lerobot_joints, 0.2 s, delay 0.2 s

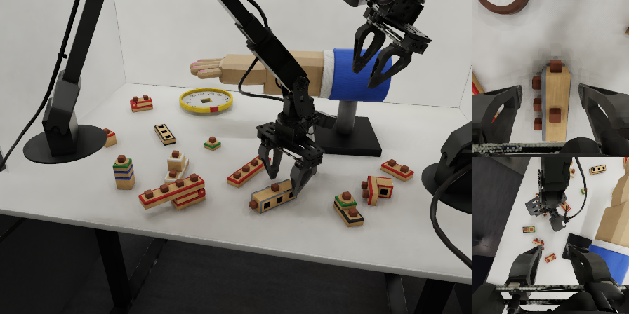R joints 11 -19 35 21 69 -109, 243 -172 259, 1 35 -94, 91 38 16, 51. L joints -61 27 22 -1 42 -17, 185 -41 42, -1 0 -100, -70 -72 0, 62. Camera -451 -73 476, 84 17 -52, 20 -98 0
{"right_j1.pos": 11.2, "right_j2.pos": -18.9, "right_j3.pos": 35.1, "right_j4.pos": 20.5, "right_j5.pos": 69.5, "right_j6.pos": -108.5, "right_grip.pos": 76, "left_j1.pos": -61.1, "left_j2.pos": 27.0, "left_j3.pos": 21.8, "left_j4.pos": -1.1, "left_j5.pos": 41.7, "left_j6.pos": -16.7, "left_grip.pos": 92}

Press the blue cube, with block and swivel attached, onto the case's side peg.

{"right_j1.pos": 11.2, "right_j2.pos": -18.9, "right_j3.pos": 35.1, "right_j4.pos": 20.5, "right_j5.pos": 69.5, "right_j6.pos": -108.5, "right_grip.pos": 78, "left_j1.pos": -52.7, "left_j2.pos": 10.7, "left_j3.pos": 29.5, "left_j4.pos": -5.9, "left_j5.pos": 54.6, "left_j6.pos": -16.2, "left_grip.pos": 84}
